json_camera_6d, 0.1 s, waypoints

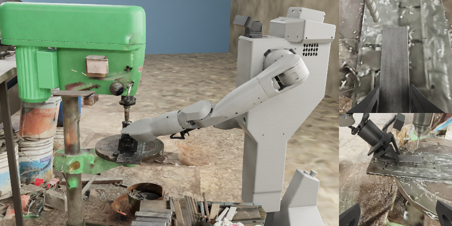R 9 114 2143, -92 39 -1, -13 -29 95, 89. L -230 221 2145, -8 52 85, 99 10 4, 36. Camera 926, 0 -96 -28
{"right": {"position": [0.009, 0.114, 2.143], "rotation": [-0.361, -0.876, -0.318, -0.135, -0.289, 0.948], "gripper": 0.089}, "left": {"position": [-0.230, 0.221, 2.145], "rotation": [0.065, -0.850, 0.523, 0.994, 0.099, 0.036], "gripper": 0.036}}

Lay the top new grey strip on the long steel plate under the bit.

{"right": {"position": [0.009, 0.114, 2.143], "rotation": [-0.361, -0.876, -0.318, -0.135, -0.289, 0.948], "gripper": 0.089}, "left": {"position": [-0.228, 0.223, 2.147], "rotation": [0.050, -0.849, 0.526, 0.993, 0.098, 0.063], "gripper": 0.020}}
